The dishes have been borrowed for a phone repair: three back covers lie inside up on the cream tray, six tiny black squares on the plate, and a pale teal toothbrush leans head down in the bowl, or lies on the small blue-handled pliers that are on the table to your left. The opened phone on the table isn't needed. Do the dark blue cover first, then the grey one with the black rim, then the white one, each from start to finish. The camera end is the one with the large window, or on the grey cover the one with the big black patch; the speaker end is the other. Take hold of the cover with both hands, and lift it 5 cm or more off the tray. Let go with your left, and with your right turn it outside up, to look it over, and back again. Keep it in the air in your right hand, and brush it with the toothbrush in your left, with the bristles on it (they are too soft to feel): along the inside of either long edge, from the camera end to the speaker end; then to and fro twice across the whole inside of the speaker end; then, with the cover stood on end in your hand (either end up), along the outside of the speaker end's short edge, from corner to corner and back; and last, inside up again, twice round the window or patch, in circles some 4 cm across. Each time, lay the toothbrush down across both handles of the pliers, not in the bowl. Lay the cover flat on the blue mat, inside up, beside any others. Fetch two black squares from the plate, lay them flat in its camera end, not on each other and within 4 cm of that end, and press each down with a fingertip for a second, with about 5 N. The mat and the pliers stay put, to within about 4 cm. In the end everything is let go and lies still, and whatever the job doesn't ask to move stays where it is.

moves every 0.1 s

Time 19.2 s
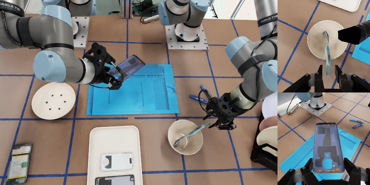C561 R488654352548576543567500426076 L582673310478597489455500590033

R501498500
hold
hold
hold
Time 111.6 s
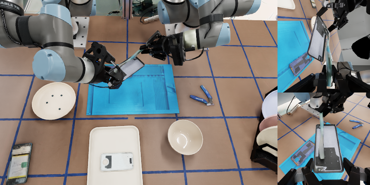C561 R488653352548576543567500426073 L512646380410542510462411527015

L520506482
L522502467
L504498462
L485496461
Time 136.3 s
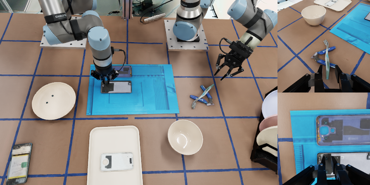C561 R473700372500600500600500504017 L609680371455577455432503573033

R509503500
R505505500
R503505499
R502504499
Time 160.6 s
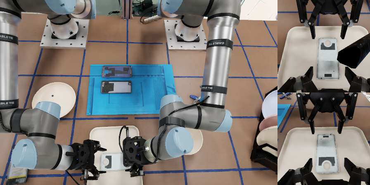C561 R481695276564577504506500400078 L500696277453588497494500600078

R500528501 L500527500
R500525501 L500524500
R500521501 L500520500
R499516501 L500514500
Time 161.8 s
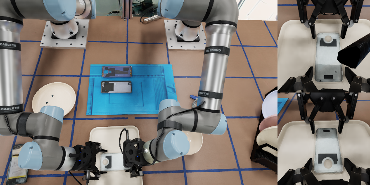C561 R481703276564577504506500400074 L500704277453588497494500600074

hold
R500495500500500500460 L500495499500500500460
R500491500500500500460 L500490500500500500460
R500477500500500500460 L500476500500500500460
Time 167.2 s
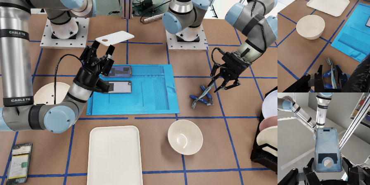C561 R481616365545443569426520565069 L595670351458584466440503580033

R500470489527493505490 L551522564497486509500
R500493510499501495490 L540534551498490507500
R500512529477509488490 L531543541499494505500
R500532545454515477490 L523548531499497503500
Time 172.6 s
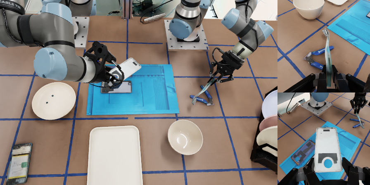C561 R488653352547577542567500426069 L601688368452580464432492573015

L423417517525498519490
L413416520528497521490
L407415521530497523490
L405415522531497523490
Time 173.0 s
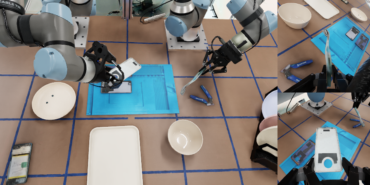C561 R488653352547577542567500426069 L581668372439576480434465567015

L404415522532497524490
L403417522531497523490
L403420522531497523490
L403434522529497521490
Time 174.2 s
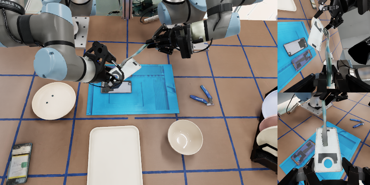C561 R488653352547577542567500426069 L516640383411544510460413528015

L479501505503499503490
L489501503
L495500501
L498500501
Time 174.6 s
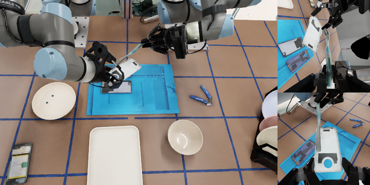C561 R488653352547577542567500426069 L512640383410542510462412526015

hold
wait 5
L488506489
L476511478500501499490
L469517471
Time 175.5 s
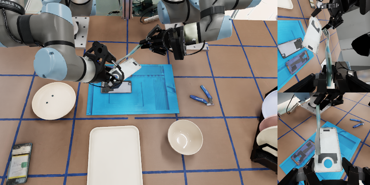C561 R488653352547577542567500426069 L510641382410542510461412526015

L466521469
L479519481
L493516494
L506510505
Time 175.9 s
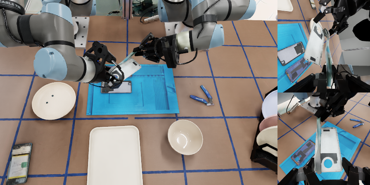C561 R488653352547577542567500426069 L505645376410543511461412527015

L515507513
L525505521
L532504527
L540502534
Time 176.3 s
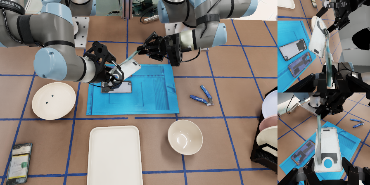C561 R488653352547577542567500426069 L510647381410543511461412527015

L546501540
L548500541
L547500541
L537499533
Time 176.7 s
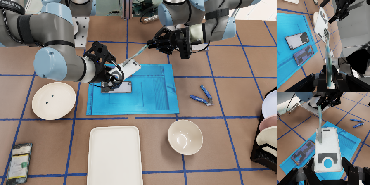C561 R488653352547577542567500426069 L521647390410543511461412527015

L528497526
L511490508
L498484493
L486483471
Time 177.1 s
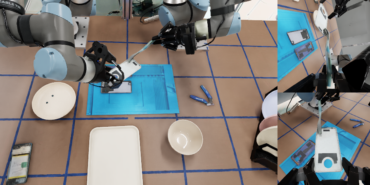C561 R488653352547577542567500426069 L525645394410543511461412527015

L477483453
L468491436
L462499424
L463504427
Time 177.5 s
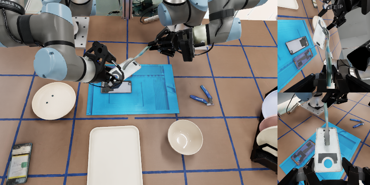C561 R488653352547577542567500426069 L519643380410543511461412527015

L465506432
L475510454
L484513474
L496512493
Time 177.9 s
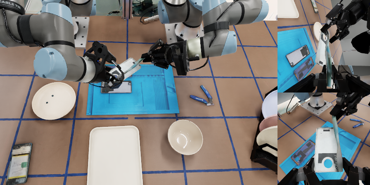C561 R488653352547577542567500426069 L513645368410543511461412527015

L506510506
L516507515
L524505521
L533503529
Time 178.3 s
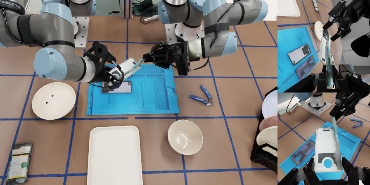C561 R488653352547577542567500426069 L516647370410543511461412527015

L540503535
L546501539
L549500542
L545500539
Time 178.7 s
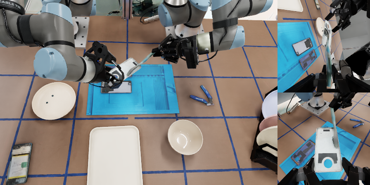C561 R488653352547577542567500426069 L526647379410543511461412527015

L541500536
L525500523
L511500511
L503500504
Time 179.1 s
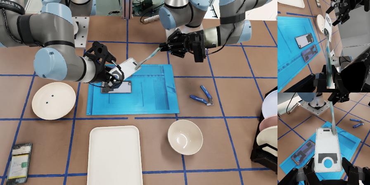C561 R488653352547577542567500426069 L533647386410543511461412527015

hold
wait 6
L491500510
L480500521
L473499531
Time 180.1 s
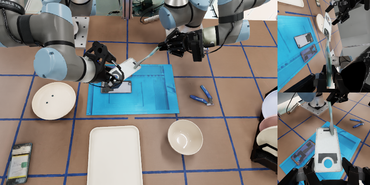C561 R488653352547577542567500426069 L531647388410543511461412527015

L468499538
L477500528
L486500517
L504500496
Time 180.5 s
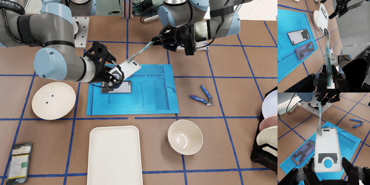C561 R488653352547577542567500426069 L525647394410543511461412527015

L518500479
L528500468
L533500461
L525500472
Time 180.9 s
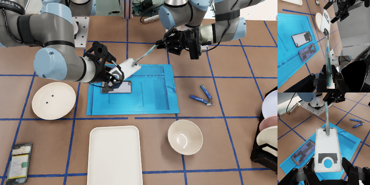C561 R488653352547577542567500426069 L530647388410543511461412527015

L515500483
L497500505
L482500522
L473500533
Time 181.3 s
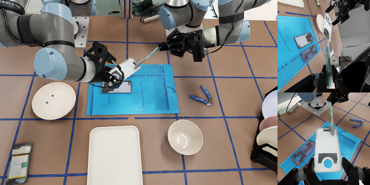C561 R488653352547577542567500426069 L531647387410543511461412527015

L467500539
L476500529
L486500517
L504500496
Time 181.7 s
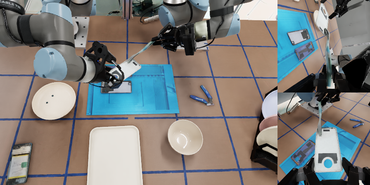C561 R488653352547577542567500426069 L525647394410543511461412527015

L519500478
L528500468
L533500462
L524501472
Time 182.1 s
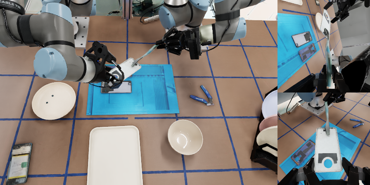C561 R488653352547577542567500426069 L530647388410543511461412527015

L515503483
L505492495
L498480503
L497479504
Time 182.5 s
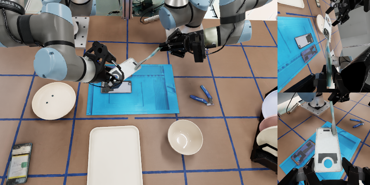C561 R488653352547577542567500426069 L532646386410543511461412527015

L498482503
R499502505502498499490 L497486508499500501490
R499504510505495498490 L497489513498500502490
R498506524514489493490 L492484530497500503490
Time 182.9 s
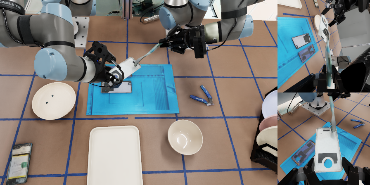C561 R488654353547576544568501427069 L531642387410542511462412527015

R497508536523484488490 L488479544497500503490
R496501547532480479490 L483463554497500504490
R496493554539479472490 L479450559496500504490
R497478550543482465490 L478433547496500504490
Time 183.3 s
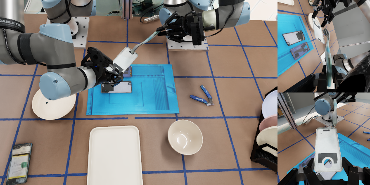C561 R487655364547557568580507440069 L528634399409540509464411530015

R498465544546486460490 L477420535496500504490
R500450526547494457490 L478410509496500504490
R502440511547500455490 L478404488496500504490
R503433487546509455490 L479405459496500504490
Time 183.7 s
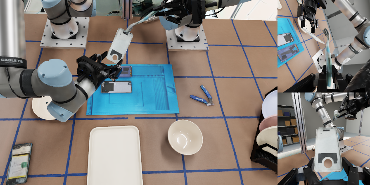C561 R486645373550509586586502449069 L522614402408537508467412533015

R504429467546516456490 L481408436496500504490
R504435449542522461490 L483423418496500505490
R504441436539525467490 L485437406496500505490
R504456439531523476490 L488460416496500505490
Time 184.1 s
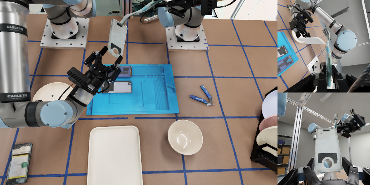C561 R488629364557461572577496437069 L519594385406534507470412536015

R503469447524519483490 L491478429496500504490
R502482462515513490490 L494490452497500503490
R501491476509508494490 L497496471
R500496486505505497490 L498498484
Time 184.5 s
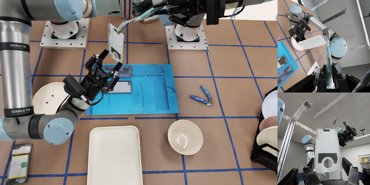C561 R489623354560444557568499427069 L518590371405532506473412538015

R500499493503503499490 L499499492
R500500496 L500499496
R500500498
hold
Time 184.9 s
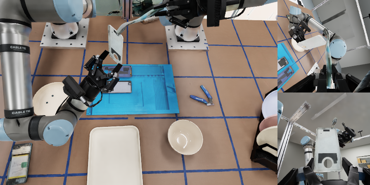C561 R489622352561443555567500426069 L518590369405532506473412538015

hold
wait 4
L500508500
L501516499
L499521500
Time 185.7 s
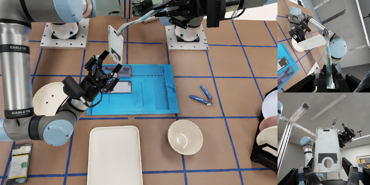C561 R489623352561443555567501426069 L518591369405532506473412539015

L497523502
L487515514
L478506526
L469501537
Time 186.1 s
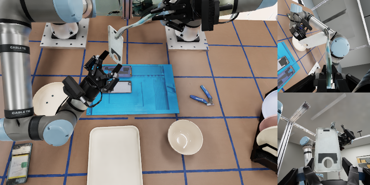C561 R489623352561443555567500426069 L515595372405532506473412539015

L463499544
L467500540
L472500533
L487501515
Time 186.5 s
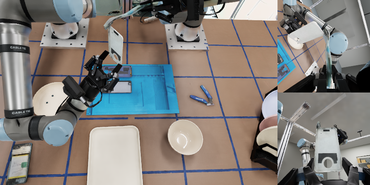C561 R489623352561443555567500426069 L507595381405532506473412539015

L501501499
L517500480
L529500466
L535500459
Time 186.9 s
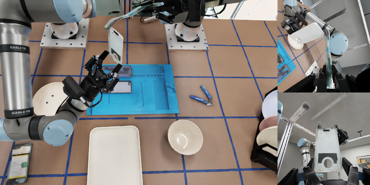C561 R489623352561443555567500426069 L510595378405532506473412539015

L537501456
L529500465
L521499475
L511491489
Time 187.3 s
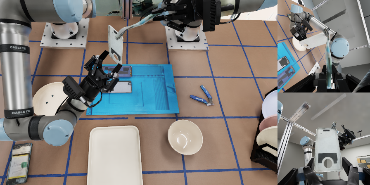C561 R489623352561443555567500426069 L517595370405532506473412539015

L503483499
L500485502
L499490502
R500503507497497501490 L499491510501500499490
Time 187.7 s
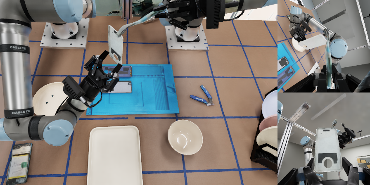C561 R489623352561443555567500426069 L518592370405532506473412539015

R500506513495495503490 L499492518502500498490
R498516531487489508490 L500500542503500497490
R497526546480483514490 L501508563503500496490
R496541555472479522490 L502528580504500496490
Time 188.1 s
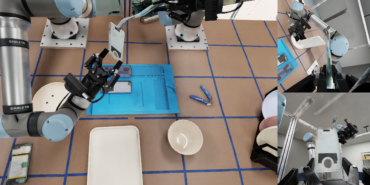C561 R488626359559451565573497431069 L518591378406533506471412537015

R496554558465477529490 L503545590504500496490
R496563547460480537490 L503564582504500496490
R496569534457483541490 L504577571504500496490
R497567512455491544490 L505586546504500496490
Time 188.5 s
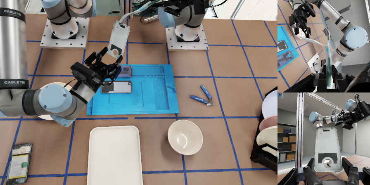C561 R487639371553491585585498447069 L518604398407536508468411534015

R498564493454498545490 L506591524504500496490
R500552472453507545490 L508588495504500496490
R501541456452514543490 L510584473504500496490
R503523446455520537490 L511570454504500496490
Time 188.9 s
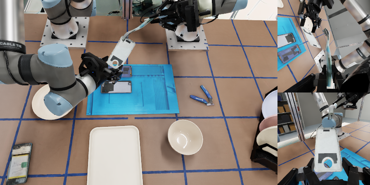C561 R487653367548543577583507445069 L520625399408539509465412531015

R504509441457523532490 L512558442504500496490
R504499448465522523490 L509542445504500496490
R503493458473519516490 L507530452504500496490
R502493472483513509490 L504518466503500496490
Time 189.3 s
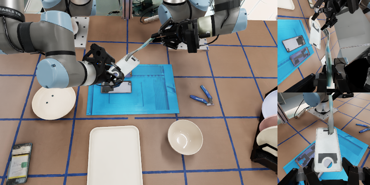C561 R488654355546573550571503430069 L523636386410542510462412528015

R501495483490508505490 L502511479502500497490
R500498491495504503490 L501506489
R500500496498502501490 L501503494
L500502497
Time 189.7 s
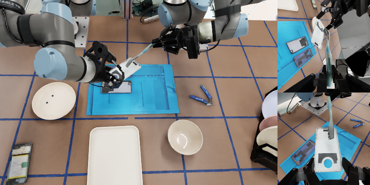C561 R488653352547578543567500426069 L523638382410543511461412527015

hold
hold
hold
hold
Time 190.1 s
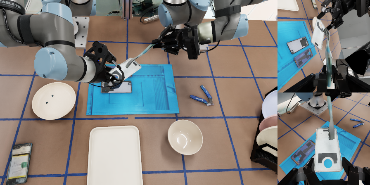C561 R488654352547578542567500426069 L523639382411543511460412527015

hold
L483504497
L466508493
L450512490
L440514488
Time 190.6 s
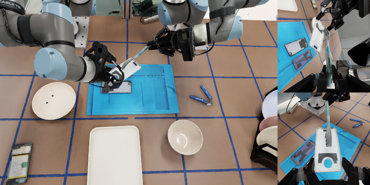C561 R488654352547578542567500426069 L517640380411544511460412527015

L453517490501500501490
L469518493
L491519499
L509520504
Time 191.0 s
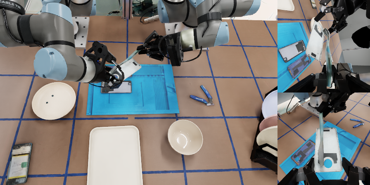C561 R488654352547577543567500426069 L509644378410543511461412527015

L515516501
L517512497
L520506482
L522501468
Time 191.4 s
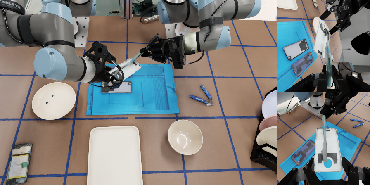C561 R488654352547577543567500426069 L513647377410543511461412526015

L504496462
L485494461
L468496479
L457499496
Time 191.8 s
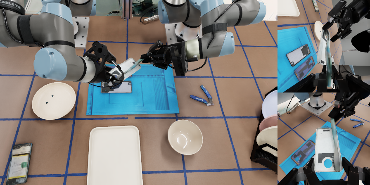C561 R488654352547577543567500426069 L511646368410543511461412526015

L464499518
L475499536
L498500541
L518501540
